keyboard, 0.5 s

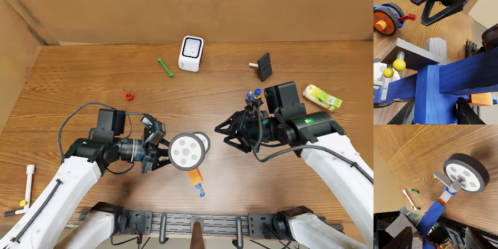R 76 547 194, -75 65 14, 56 73 -40, 47. L -59 551 142, 93 37 2, 20 -45 -87, 33. Camera 748, -4 92 38, 100 5 0

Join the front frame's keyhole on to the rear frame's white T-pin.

R> d79 f35 w83 i3 q8 l27 L> x21
